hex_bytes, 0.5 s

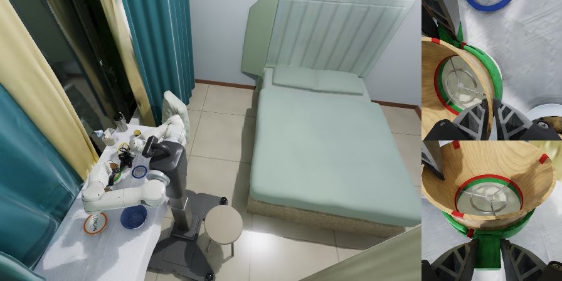R -671 1444 896, -59 71 -39, -54 0 84, 24. L -713 1414 793, -15 95 28, 45 31 -84, 3. Camera 1519, 0 78 63, 100 0 0

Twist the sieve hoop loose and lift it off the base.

8047FC7FF800800800FFB8067926C87EC7F380CFFF
